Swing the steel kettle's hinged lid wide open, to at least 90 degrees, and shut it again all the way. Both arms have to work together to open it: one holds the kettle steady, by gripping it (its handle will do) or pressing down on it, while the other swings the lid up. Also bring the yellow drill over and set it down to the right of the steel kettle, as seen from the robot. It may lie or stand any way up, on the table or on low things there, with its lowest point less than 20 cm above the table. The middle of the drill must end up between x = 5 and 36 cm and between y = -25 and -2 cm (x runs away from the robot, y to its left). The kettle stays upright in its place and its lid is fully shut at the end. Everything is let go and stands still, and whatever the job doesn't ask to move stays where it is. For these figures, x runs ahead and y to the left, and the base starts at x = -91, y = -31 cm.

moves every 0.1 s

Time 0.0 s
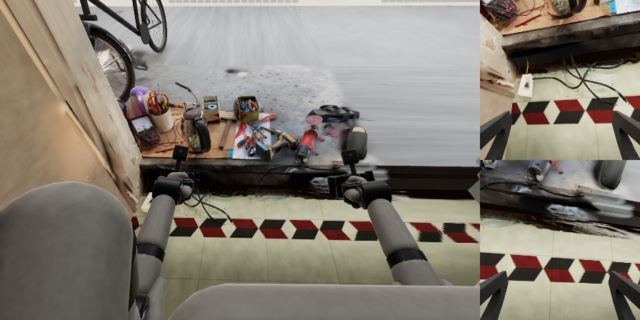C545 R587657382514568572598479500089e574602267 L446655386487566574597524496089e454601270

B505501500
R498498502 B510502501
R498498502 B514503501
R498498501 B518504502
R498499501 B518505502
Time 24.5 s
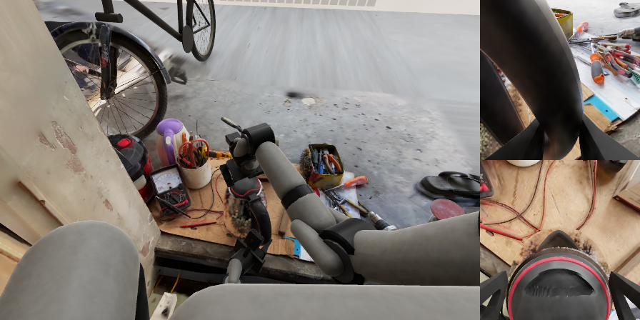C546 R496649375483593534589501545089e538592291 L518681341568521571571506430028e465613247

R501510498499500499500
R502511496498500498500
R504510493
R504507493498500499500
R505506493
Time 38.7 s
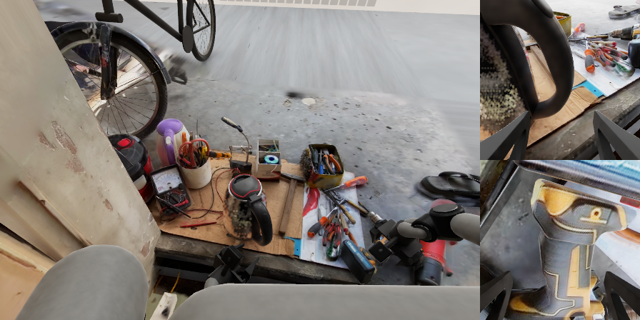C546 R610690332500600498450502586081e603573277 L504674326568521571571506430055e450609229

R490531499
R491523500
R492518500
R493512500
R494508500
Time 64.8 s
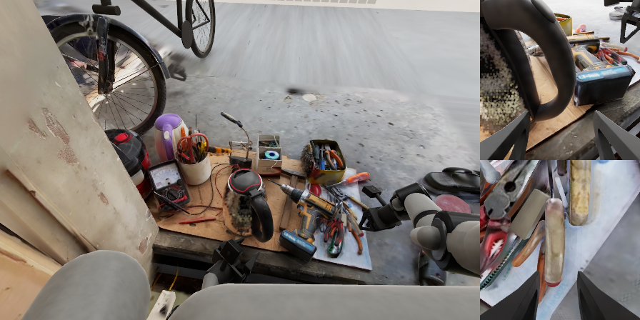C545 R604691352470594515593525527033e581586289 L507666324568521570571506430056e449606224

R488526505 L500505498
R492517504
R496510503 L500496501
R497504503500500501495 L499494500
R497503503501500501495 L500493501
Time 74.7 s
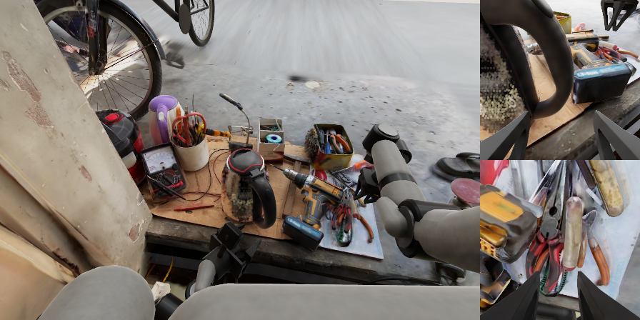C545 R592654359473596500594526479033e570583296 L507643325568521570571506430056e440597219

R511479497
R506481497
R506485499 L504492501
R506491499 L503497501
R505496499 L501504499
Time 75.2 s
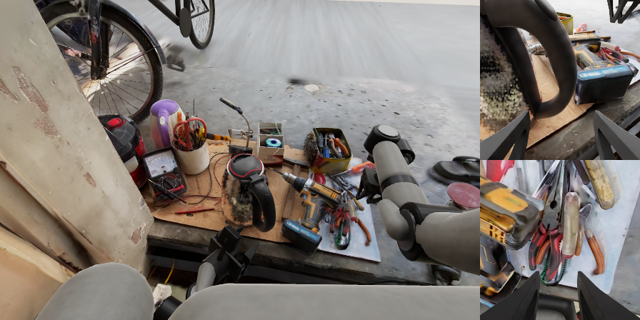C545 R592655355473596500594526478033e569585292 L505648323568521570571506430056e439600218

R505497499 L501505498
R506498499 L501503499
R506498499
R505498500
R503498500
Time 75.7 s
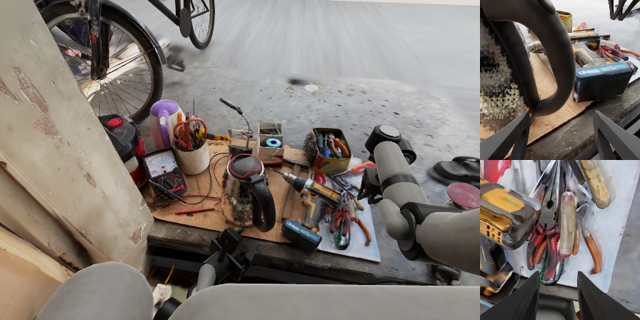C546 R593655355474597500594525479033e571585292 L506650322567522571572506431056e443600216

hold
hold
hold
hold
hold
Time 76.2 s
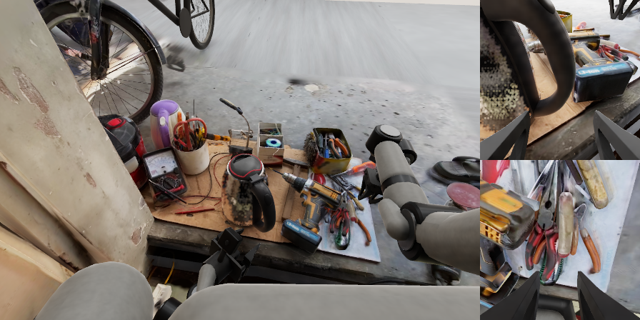C546 R594655355475597500595525479033e571585292 L507650322567522571572506431056e443600216

hold
hold
hold
hold
hold
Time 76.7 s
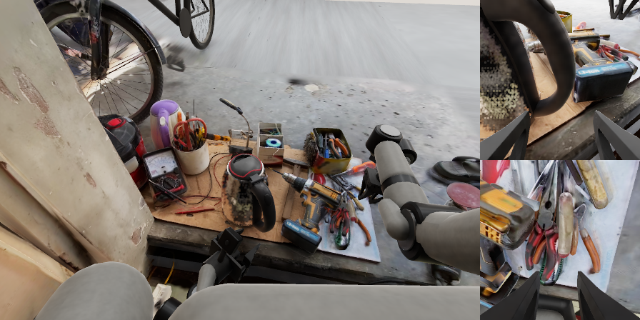C546 R594655355475597500595525479033e571585292 L507650322567522571572506431056e443600216

hold
hold
hold
hold
hold
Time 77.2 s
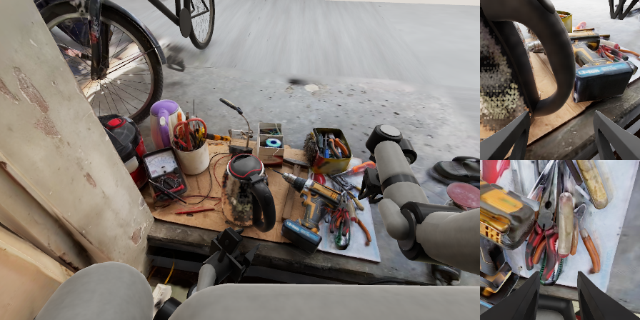C546 R594655355475597500595525479033e571585292 L507650322567522571572506431056e443600216

done
